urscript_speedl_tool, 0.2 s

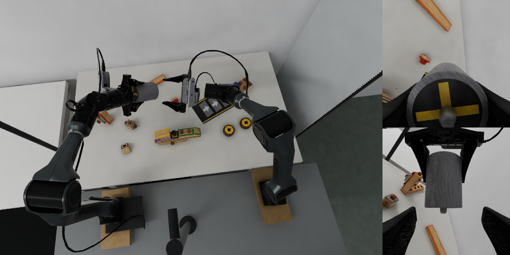R -107 699 426, -98 6 20, 10 -69 71, 88. L -204 685 414, 42 68 60, 12 -70 71, 70. Camera 908, -2 93 37, 100 2 0

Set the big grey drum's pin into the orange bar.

speedl(in_tool([0.004, 0.005, 0.005, 0.00, 0.00, 0.00]), a=5) # right
rq_move(16) # right
speedl(in_tool([0.144, 0.052, -0.002, 0.29, 0.23, 0.61]), a=5) # left
rq_move(178) # left
